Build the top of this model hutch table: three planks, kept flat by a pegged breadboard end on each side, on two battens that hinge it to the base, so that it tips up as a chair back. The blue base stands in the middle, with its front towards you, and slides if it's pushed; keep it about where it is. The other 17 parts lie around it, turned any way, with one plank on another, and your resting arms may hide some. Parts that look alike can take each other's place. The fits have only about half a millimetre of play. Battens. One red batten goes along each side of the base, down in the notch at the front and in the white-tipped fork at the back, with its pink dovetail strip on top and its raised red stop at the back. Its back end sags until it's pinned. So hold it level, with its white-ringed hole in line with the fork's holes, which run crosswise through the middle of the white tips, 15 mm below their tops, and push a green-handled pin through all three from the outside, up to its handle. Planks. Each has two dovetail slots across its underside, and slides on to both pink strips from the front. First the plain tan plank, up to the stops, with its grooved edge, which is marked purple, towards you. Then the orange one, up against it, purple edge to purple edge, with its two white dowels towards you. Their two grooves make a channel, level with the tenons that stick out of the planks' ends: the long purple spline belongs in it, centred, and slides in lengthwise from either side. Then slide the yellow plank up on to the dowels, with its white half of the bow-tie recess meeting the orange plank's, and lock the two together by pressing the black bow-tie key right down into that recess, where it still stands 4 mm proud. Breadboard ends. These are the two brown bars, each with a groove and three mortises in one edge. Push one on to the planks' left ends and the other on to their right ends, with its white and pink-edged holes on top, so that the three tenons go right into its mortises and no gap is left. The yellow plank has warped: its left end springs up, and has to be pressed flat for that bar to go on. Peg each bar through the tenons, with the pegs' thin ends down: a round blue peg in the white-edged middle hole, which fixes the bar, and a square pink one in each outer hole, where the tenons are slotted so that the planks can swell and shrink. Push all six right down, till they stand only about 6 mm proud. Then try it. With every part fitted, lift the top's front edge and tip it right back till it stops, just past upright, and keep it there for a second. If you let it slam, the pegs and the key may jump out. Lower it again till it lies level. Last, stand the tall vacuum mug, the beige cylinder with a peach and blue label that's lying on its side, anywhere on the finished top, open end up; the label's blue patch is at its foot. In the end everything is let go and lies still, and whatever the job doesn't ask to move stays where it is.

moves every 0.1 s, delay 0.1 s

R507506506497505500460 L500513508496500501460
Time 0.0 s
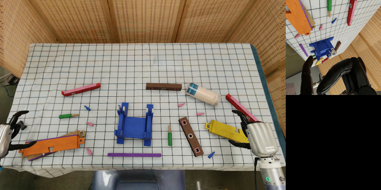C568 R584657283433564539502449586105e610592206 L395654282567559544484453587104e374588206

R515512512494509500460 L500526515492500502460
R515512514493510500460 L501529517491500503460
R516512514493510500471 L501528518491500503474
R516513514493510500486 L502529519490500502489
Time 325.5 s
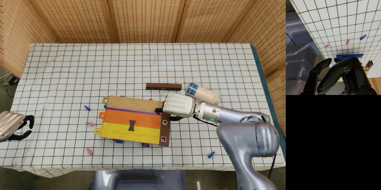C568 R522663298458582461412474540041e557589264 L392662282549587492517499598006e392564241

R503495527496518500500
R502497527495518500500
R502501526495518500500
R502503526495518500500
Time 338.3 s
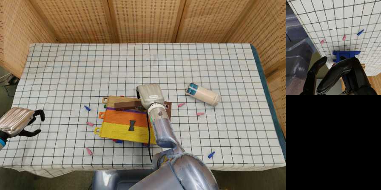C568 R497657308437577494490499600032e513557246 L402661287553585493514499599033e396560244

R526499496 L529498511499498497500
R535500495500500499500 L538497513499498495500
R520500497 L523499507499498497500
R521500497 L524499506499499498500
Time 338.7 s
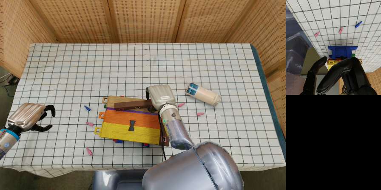C568 R506657307438578494489500599032e519556249 L412660291556583494511499599033e400558246

R528500495501499500500 L529498508499498498500
R538501494 L539497510499499496500
R522501496 L524499506499499497500
R522500497500500499500 L524499505499499497500
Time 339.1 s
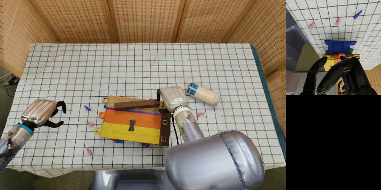C568 R519657305438578494489499599032e528557254 L424659294559580495509500600033e406557250

R527500495 L530499507499498497500
R537501495e535503510 L540498508499499496500
R522501496e525502506 L525499504
R522500497500500500500 L524499504500499498500
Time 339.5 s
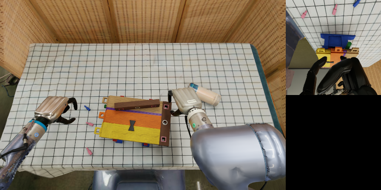C568 R530657304439579494489499599032e537558257 L435658297562578496506501600033e411557253

R528501495501498499500 L530499507500498498500
R539501495 L541498507499499497500
R522500497 L525499504e510500504
R522500497 L525499503499500498500e510501504
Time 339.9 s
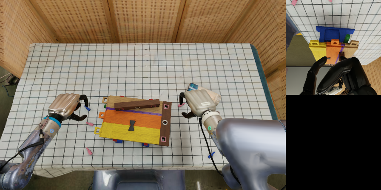C568 R540658302440580494488499599032e545560258 L445658300564577497504501600033e418557256

R527501495500499499500 L529499505499498497500
R538502494 L539498506
R521500497e521501498 L525499503
R522500496e522502497 L524499504500499498500
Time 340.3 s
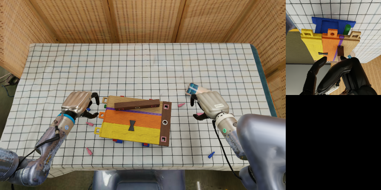C568 R551658300442581493488499599032e554561258 L456658302566575497502502600033e424557258

R527501494501499500500 L529499506500498498500
R537502493501499498500 L540497507500500497500
R522501496 L525499504
R521500495 L524500504499499499500
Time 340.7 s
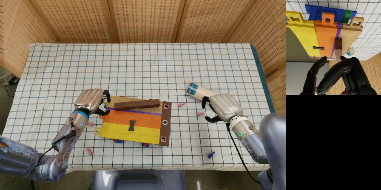C568 R562659298443582493487499599032e563563257 L467657305568573498500502600033e433558260

R527501492500499499500 L530500505499498499500
R538502490 L541498505500500497500
R521501494 L525499503
R521501493501499499500 L524500503499500499500
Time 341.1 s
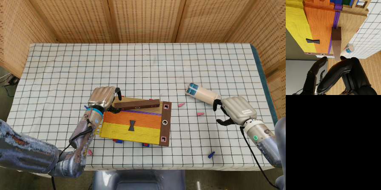C568 R573659295444583493486499599032e570565256 L478657307570572499498503600033e442558260

R525502489501498498500 L529501505499499499500
R533503487 L536500504500499497500e519506500
R520501492500499499500e517503492 L523500502e510505501
R514501490501498498500e514502492 L513503501
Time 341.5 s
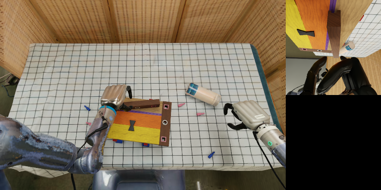C568 R584660291447584493485499599032e577568254 L489657309571570500497503600033e448559260

R510502488 L507504502
R510503488500499499500 L507504501
R508502491500499498500 L506503501
R506502492 L505503500
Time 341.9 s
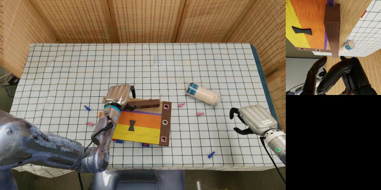C568 R587661287449585493483499599032e581569252 L491658309571570501496503600033e450561260

R505501493500499499500 L504503499
R505501494 L504503499
R504501494500499499500 L504502500
R504501494 L504501501
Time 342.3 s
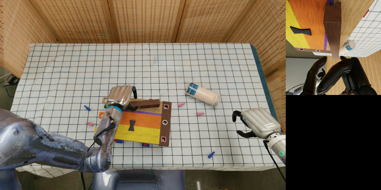C568 R590661284451587492482499598032e583570251 L492659309571570500496503600033e451562261

R504501494501499499500 L504501501
R502501497 L503501500
L502501499
R498501500
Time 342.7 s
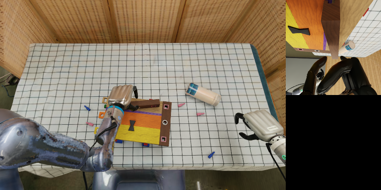C568 R592662283452587493482498598032e584571250 L493660310571570500496503600033e452563261

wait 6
L500505501
L500509501
L499511501
L497510502
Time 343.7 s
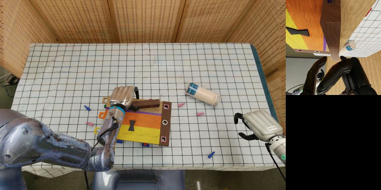C568 R591662283452587492482498598033e584571250 L494662310572570500497503600033e452565261

L497506501
L497505501
L498506501
L498506501
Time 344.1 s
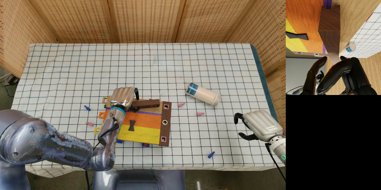C568 R591662283451587492482498598033e584571250 L494665310571570500497503600033e453567262

L498505501
L498505501
L497504501
L497502500
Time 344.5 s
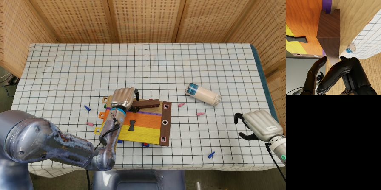C568 R591662283451587492482498598033e584571250 L494666310571570500497503600033e453569262

L498500501
L498500501
L498500500
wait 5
L500500500500500499472
L500500500500500499472
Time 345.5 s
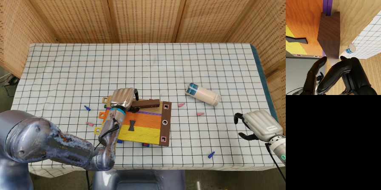C568 R591662283451587492482498598033e584571250 L494666310572570500497503600028e453569262

L499501500500500500489
L500500500500500500491
L500500500500500500491
L500500500500500500491
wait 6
R500500500500500500471 L500489501
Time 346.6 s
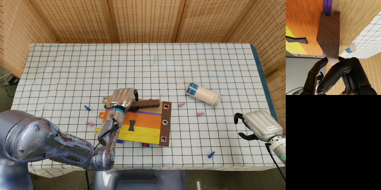C568 R591662283451587492482498598033e584571250 L494666310572570500497503600023e452568262

R500500500500500500471 L499477501500499499490
R500500500500500500489 L494470510501497491490
R500500500500500500506 L488471517502496485490
L486483514502496489490
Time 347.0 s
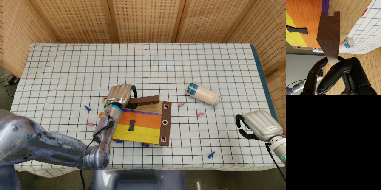C568 R591662283451587492482498598004e584571250 L491657313579561504493503600023e446564262

L484484511502497488490
L482480512502497483490
L474477513502496481490
L474478510501497481490
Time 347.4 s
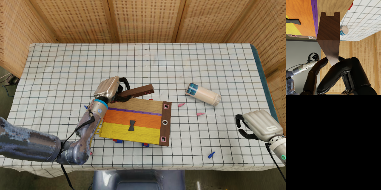C568 R591662283451587492482498598004e584571250 L483649318590542509489502599023e430564261

L474479505499499481490
L474479503499500481490
L472481499498501482490
L472482497497502482490
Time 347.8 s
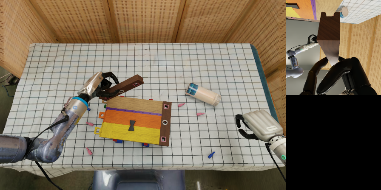C568 R591662283451587492482498598004e584571250 L474641318599515508490508599023e410565256

L472485494496503483490
L473488492495504483490e460508473
R486500504499499500500 L477493492494504487490e470507477
R471501509499498500500 L481496493495504491490
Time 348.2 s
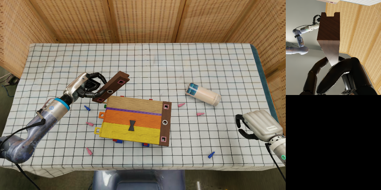C568 R590662283452587492481499598004e583571251 L465636315600492504497516599023e397567248

R464502511500497501500 L484495493495504492490
R476502507 L489497496497502495490
R477502507500499500500 L490499496497502495490
R471502509500498499500 L490498494494504492490
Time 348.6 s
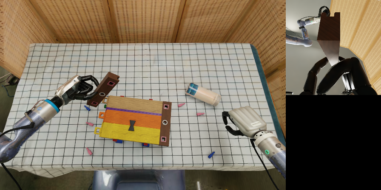C568 R579662286451587491478498598004e577569254 L459635312598480501504524597023e392568243

R462501510500497501500 L487500493493505492490
R477501506 L491501495496503496490
R477501505499499500500 L493502495496503497490
R472502507499498499500 L492501493492504493490
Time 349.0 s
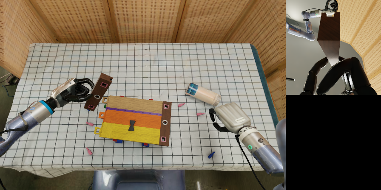C568 R568663290452587489475498597004e571568257 L455635310595470499511532594023e390569242

R461502508500497501500 L490503492491505494490
R477502505e491496502 L495502495496503497490
R476502504499499500500e490495501 L496502496495503497490
R472501506500498499500 L494503495491503495490
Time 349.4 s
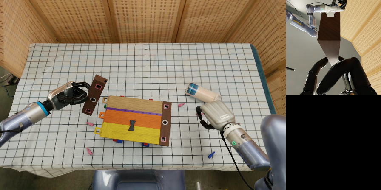C568 R556664292452587487472499596004e564567259 L452635307593462498518540590023e391570242

R462501506500497500500 L493506494490504496490
R477502502 L497503496494503497490
R476502501499498500500 L498504496494503498490
R471502503 L497505496490503497490
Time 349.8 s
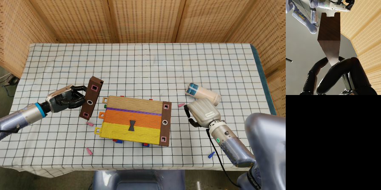C568 R545664294453587486470499595004e557566260 L450637305590457500524550583023e392572244

R461502503500497501500 L496508495489504497490
R476502501 L498505497494503498490
R477502500499498500500 L499506497493502499490
R471502500499498499500 L499507497489502498490
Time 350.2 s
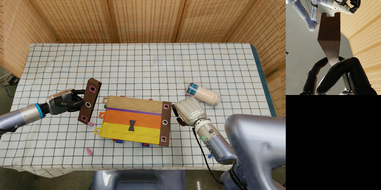C568 R533665295452587485467498594004e550566261 L448640304588453504528560575023e393574247

R461502499500496499500 L499510496488502499490
R477502499 L501506498494502499490
R477502498e489499499 L501507499493501500490
R472503498499499500500e485499498 L499510499489500500490
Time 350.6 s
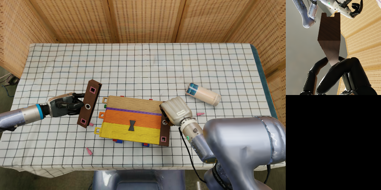C568 R521665295455588484464498593004e540565260 L447643303587452510531570565023e396576249

R461502496499496501500 L499513497488501500490
R476502498 L500508498493501500490
R476501497 L500509499493500501490
R471502496500498500500 L499512500489498501490
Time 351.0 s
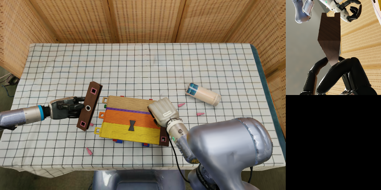C568 R510666294454587482461499592004e534565259 L446647303587454516530578555023e397578251

R462502494500496500500 L499515499488499502490
R478502497 L501509499493500501490
R476501496500498500500 L500510500493499501490
R471502495 L498514500490497502490
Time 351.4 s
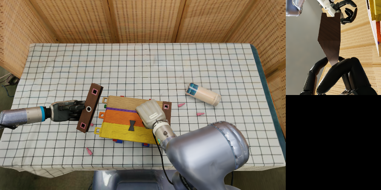C568 R499667292455587480458499591004e526565257 L445652303587459525528585545023e400579253

R462502491500497500500 L497518500489497503490
R477501494e491500496 L499511500493498502490
R478502494500498500500e492500496 L498512500493498503490
R472503493499499500500 L496515501491495503490
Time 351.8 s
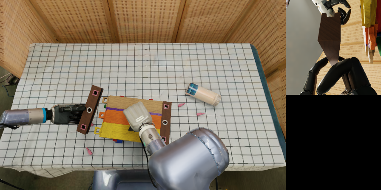C568 R487667290456587480455498590004e519566254 L444657303587465534523591534023e402580254

R463502490499497500500 L495519501490495504490
R477501494 L498512500493497503490
R478502494500498500500 L496512501494497503490
R472503492500498499500 L493516502492494504490
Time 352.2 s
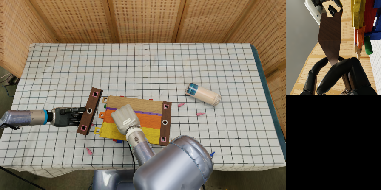C568 R477668287456587478453499588004e513566251 L442663303586473544517596524023e404581256

R464503489500497500500 L491520501491494505490
R479502493 L496512500494496503490
R486505495500499500500 L495513500494495504490
R487507496 L493516500492493504490
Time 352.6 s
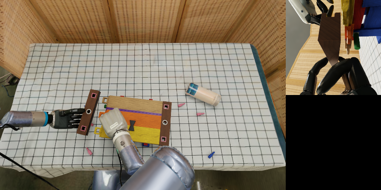C568 R466669284457587477451498587004e507568247 L439670303582485555510599513023e405582257

R486507495500498500500 L492517500493493504490
R492504497e498504501 L496511500496496503490
R497502499 L503507500
L508505500
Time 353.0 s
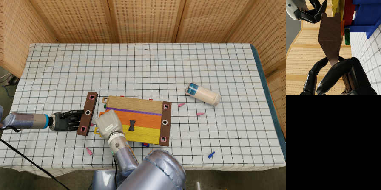C568 R462671283457587476449498586004e506570246 L436674303579492561505600507023e407582258

L510505499499499500490
L510504500
L509503500
L508503500
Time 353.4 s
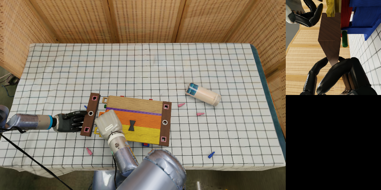C568 R462671283457587476449498586004e506570247 L439677303578493562504600506023e408582259

L508504500
L507503501
L505501501
L503499501
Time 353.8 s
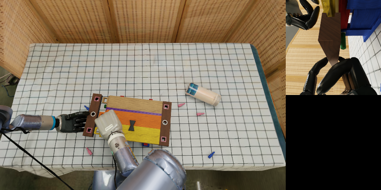C568 R462671283457587476449498586004e506570247 L441678303578493562504600506023e409583259

L502499501
L502499501
L502499501
hold
hold
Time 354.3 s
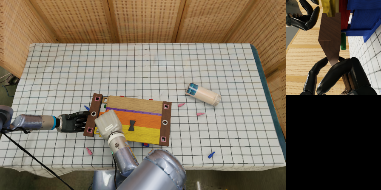C568 R462671283457587476449498586004e506570247 L441678303578493562505600506023e409583259

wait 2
R500502499
R499504499
R499505499
R498505500
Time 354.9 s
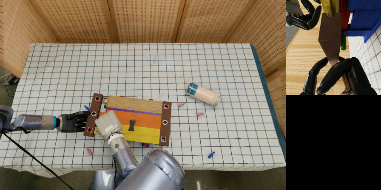C568 R462673282458587476449499586004e505571247 L441678303578492562505600506023e409583259

R499506500
R499506500
R500506501
R500503501
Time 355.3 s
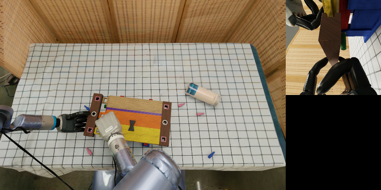C568 R461675282457587476449498586004e504573247 L441678303578492562505600506023e409583259

hold
hold
hold
R501502500
R501503500
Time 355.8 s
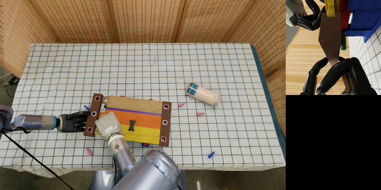C568 R461675282457587476449498586004e504574247 L441678303578492562505600506023e409583259

R501503500
R501502500
R501502500
R501502500
R501502500
R501502500
R501502500
R501502500
R501502500
R501502500
R501502500
R501502500
R501502500
R501502500 L501499500
R501502500 L502498500499501500490
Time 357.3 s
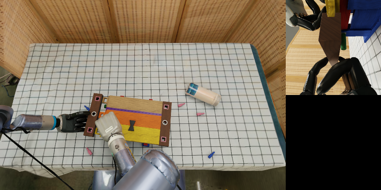C568 R461675282457587477449498586004e504574247 L442678303578492562505600506023e409582259

R501502500 L504498500
R501502500 L506500499
R501502500 L506501498500499500490
R501502500 L505500498
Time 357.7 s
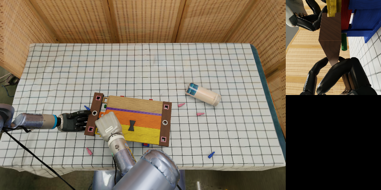C568 R461675282457587477449498586004e504574247 L443677303578493562504600506023e410582260

R501502500 L504499498
R501502500 L504499498
R501502500 L504499498
R501502500 L504499498
R501502500 L503499498
R501502500 L503499499
R501502500 L503499499
R501502500 L503499499
R501502500 L502499499
R501502500 L502499499
R501502500 L502499499
R501502500 L502499499
R501502500 L502499499
R501502500 L502499499
R501502500 L502499499
R501502500 L502499499
R501502500 L504499499
R501502500 L507499499
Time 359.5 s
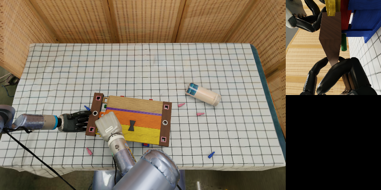C568 R461675282457587477449498586004e504574247 L443677303578493562504600506023e410581260

R501502500 L508499499
R501502500 L509498500500501499490
R501502500 L508498500
R501502500 L504497501
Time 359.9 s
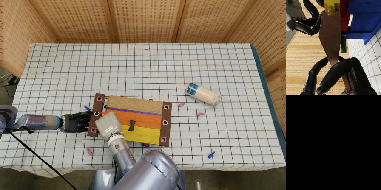C568 R461675282457587477449498586004e504574247 L445678302579494562504600505023e411581260

R501502500 L501497502
R501502500 L500497503
R501502500 L499497503
R501502500 L499497503
R501502500 L499497503
R501502500 L499498503
R501503500 L499498503
R501503500 L499498503
R502503499 L499499502
